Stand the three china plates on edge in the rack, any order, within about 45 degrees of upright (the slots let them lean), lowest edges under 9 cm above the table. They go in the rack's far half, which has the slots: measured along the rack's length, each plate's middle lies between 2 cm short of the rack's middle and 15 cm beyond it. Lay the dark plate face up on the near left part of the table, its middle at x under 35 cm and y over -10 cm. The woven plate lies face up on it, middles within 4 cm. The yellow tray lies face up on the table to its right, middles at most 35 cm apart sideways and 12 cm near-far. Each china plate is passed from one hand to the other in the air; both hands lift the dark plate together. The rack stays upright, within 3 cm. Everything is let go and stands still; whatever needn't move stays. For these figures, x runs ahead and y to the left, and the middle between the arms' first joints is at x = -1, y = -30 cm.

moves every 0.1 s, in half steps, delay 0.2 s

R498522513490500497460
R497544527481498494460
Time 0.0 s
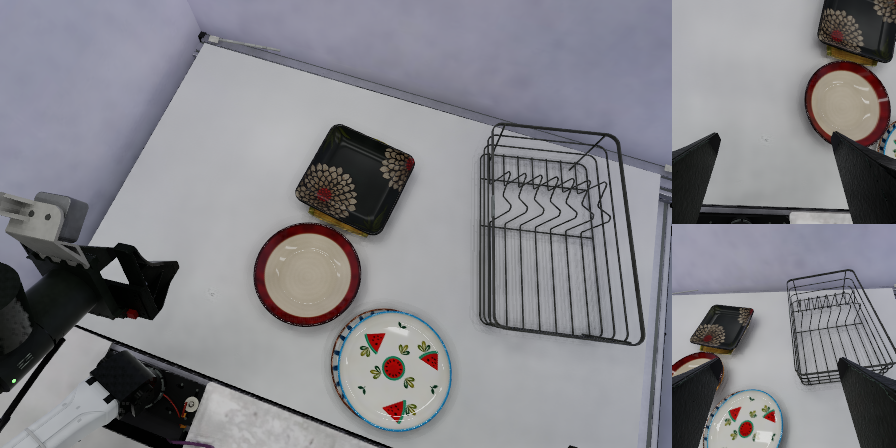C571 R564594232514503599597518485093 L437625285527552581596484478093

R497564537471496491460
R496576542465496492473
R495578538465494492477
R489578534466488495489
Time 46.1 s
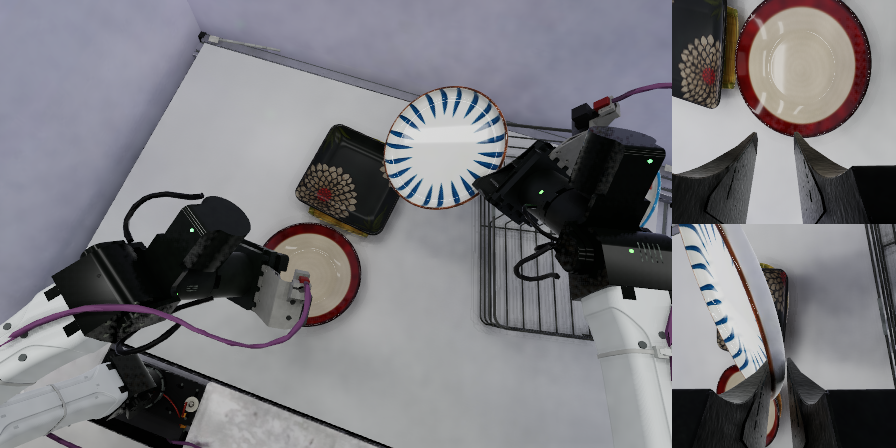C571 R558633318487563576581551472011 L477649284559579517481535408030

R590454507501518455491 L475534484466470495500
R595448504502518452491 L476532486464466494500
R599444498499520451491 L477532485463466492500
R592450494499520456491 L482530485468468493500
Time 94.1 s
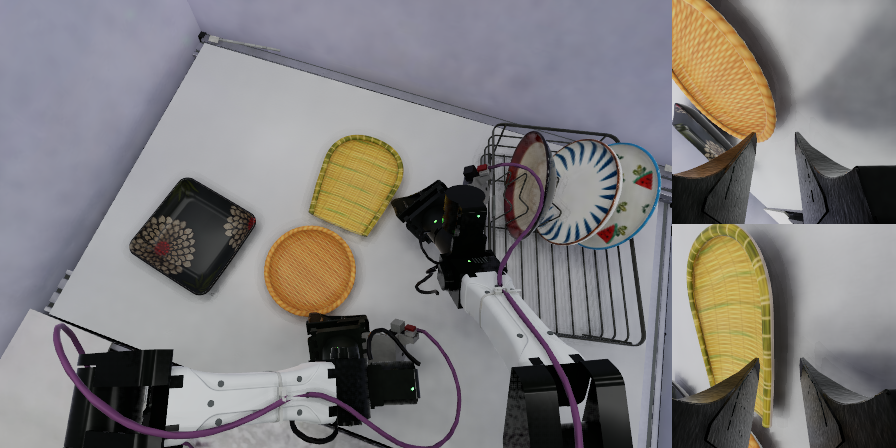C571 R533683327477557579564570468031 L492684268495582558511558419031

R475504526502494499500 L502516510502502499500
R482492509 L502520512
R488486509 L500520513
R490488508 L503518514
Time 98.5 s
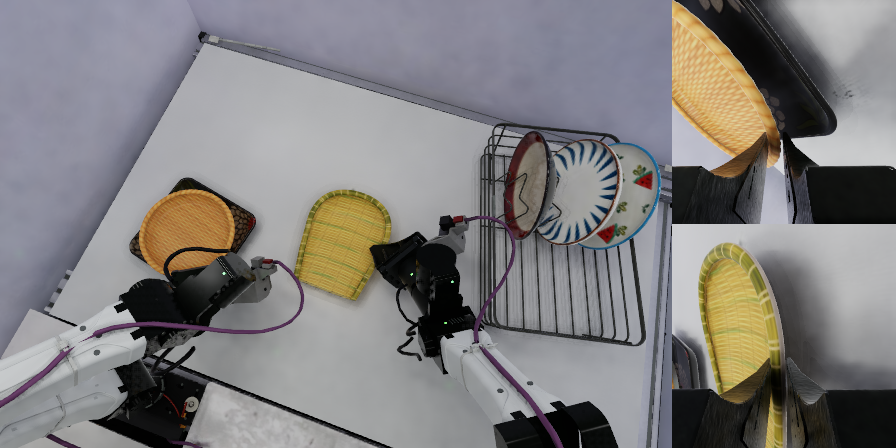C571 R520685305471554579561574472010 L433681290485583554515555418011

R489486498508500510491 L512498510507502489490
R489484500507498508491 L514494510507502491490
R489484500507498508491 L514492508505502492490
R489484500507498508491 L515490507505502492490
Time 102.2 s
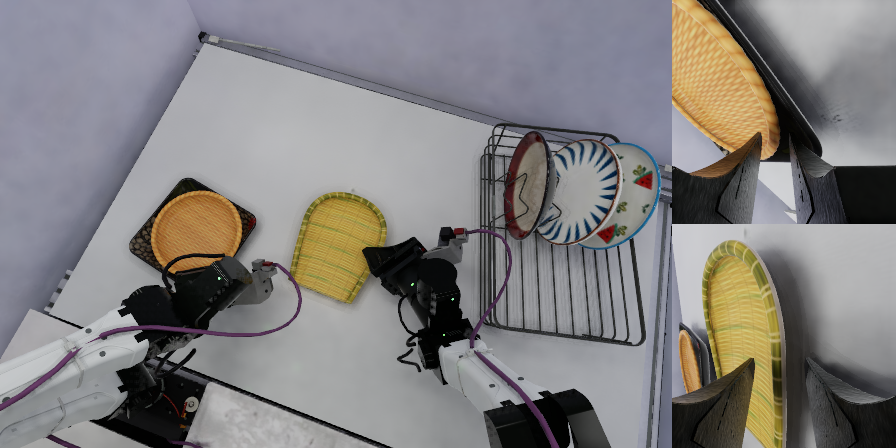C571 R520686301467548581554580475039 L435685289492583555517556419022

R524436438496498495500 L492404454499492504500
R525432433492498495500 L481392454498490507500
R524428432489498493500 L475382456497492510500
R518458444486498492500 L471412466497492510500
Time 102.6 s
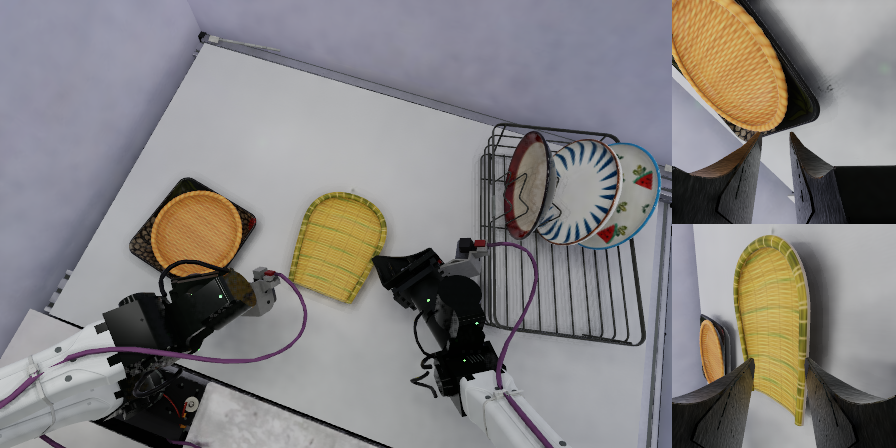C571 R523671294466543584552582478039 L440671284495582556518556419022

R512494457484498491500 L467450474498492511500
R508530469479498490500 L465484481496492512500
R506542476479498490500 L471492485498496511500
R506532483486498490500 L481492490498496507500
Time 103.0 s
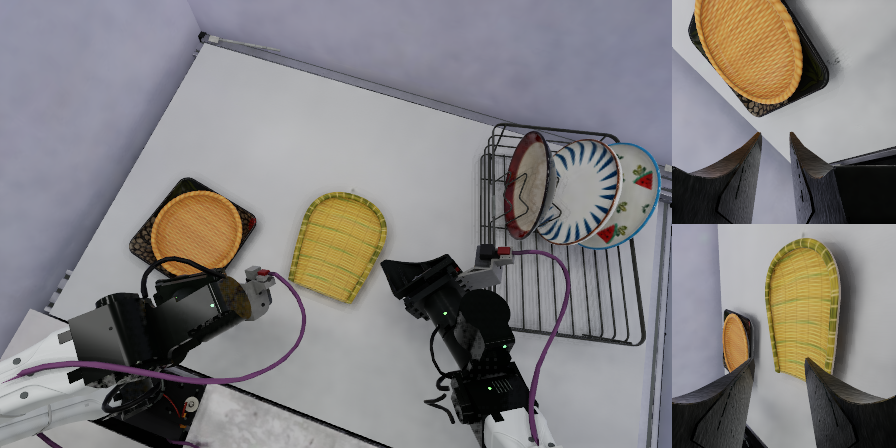C571 R525662290466543584552583479039 L438661281493583556519556419022

R506524487488498491500 L486490492500498506500
R505520490491498493500 L490490495
R504512492493500494500 L497490499
R501504497 L501492502
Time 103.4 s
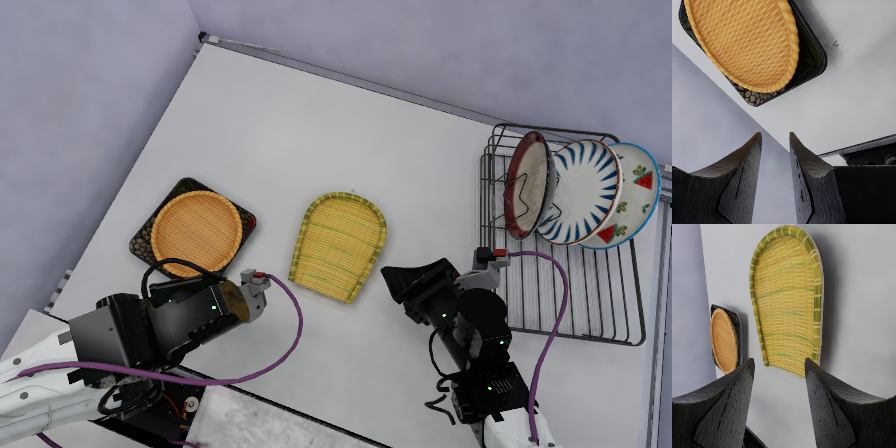C571 R525665288467548581554580475039 L436661279489583554518555419022

L503496501
R499492504
R498490507
R498488507
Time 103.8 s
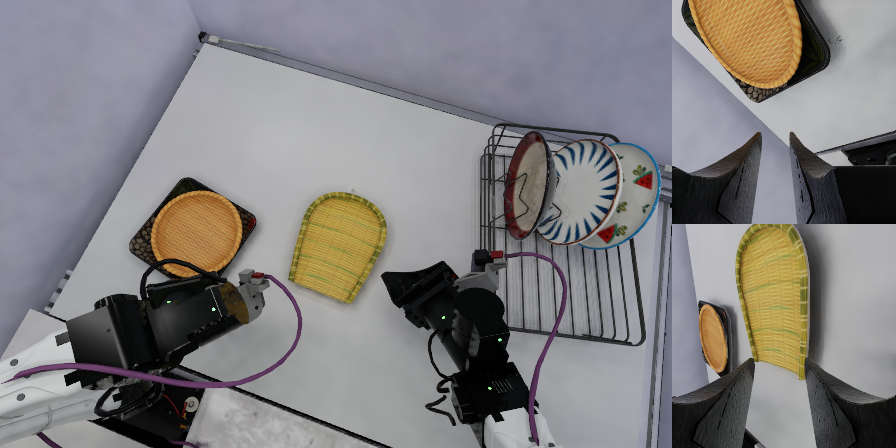C571 R525667286467551579556578473039 L436660279489583555518556419022

R498488507
R500488506
R500490506
R501492504
R501494504
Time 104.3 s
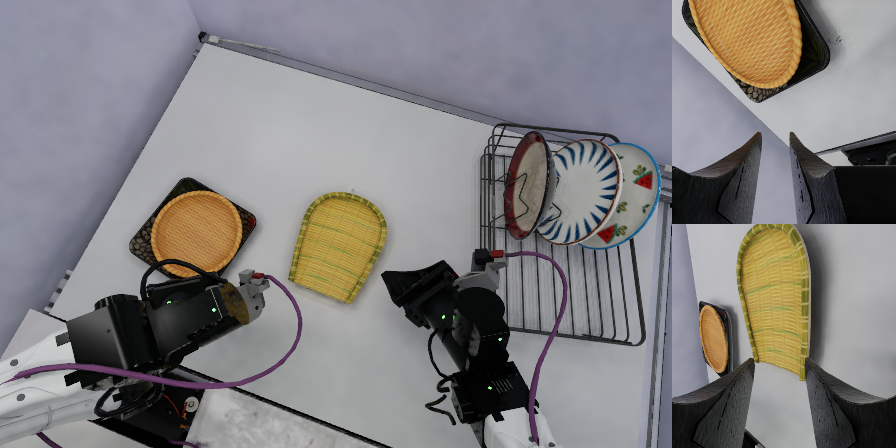C571 R526667287467551580556579473039 L436660279489583555518556419022

R501494502
R499494503
R498496501
R501496502
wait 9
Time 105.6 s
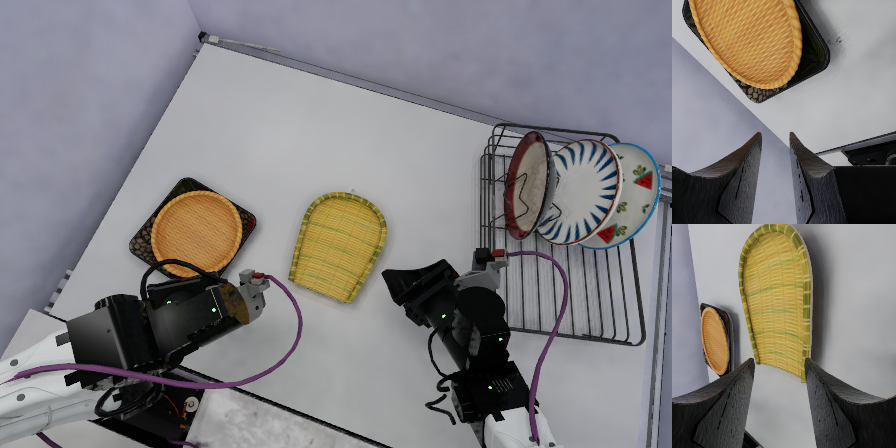C571 R526666287468550580556579473039 L436660280489583555518556419022

hold
hold
hold
hold
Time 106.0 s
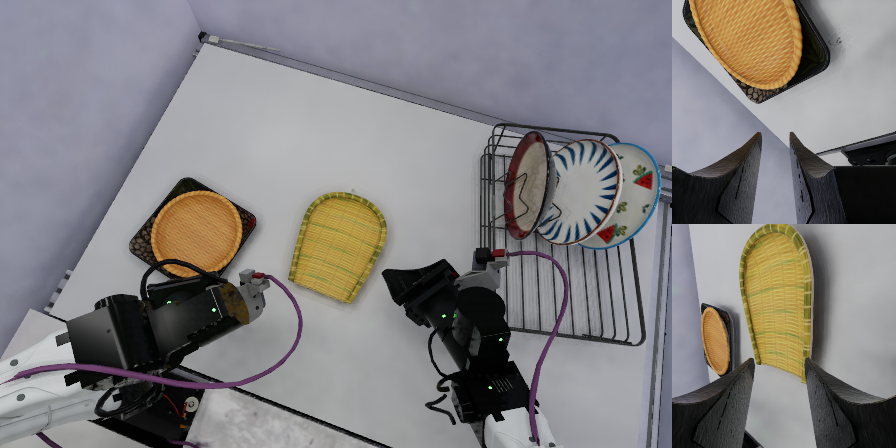C571 R526666287468550580556579473039 L436660280489583555518556419022

done
